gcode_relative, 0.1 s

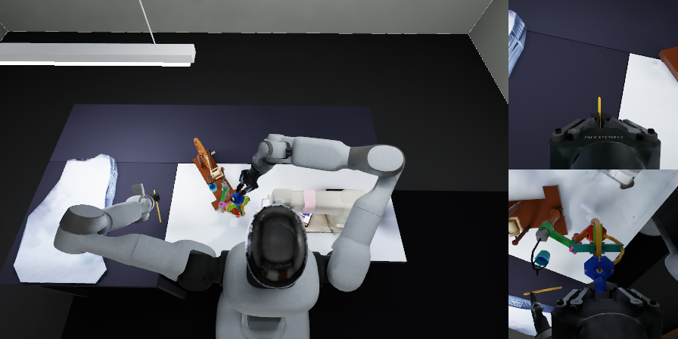R 329 118 352, -23 47 -85, -88 -48 -3, 19. L 420 552 129, 56 12 -82, 25 -97 4, 3. Camera -170 42 1427, 50 1 -87, 1 -100 0

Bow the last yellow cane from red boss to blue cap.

T1 G91 G1 X-0.4 Y0.3 Z0.5 A-0.2 B-0.1 C5.4 S0.0
T2 G91 G1 X-8.4 Y-3.8 Z12.6 A-0.2 B-4.2 C2.8 S0.0
